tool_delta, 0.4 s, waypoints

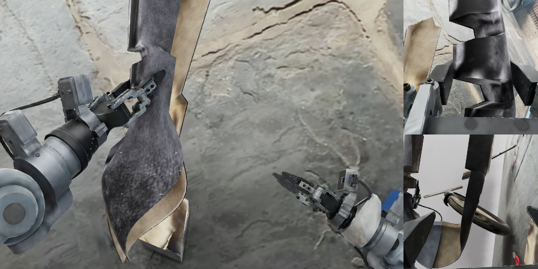R 141 1174 291, -85 -16 50, -6 97 22, 101. L -80 909 375, 57 35 74, 67 -73 -17, 57. Camera 1428, 0 95 30, 100 0 0

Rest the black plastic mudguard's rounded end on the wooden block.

R474483555509517531501 L519496476493515476458
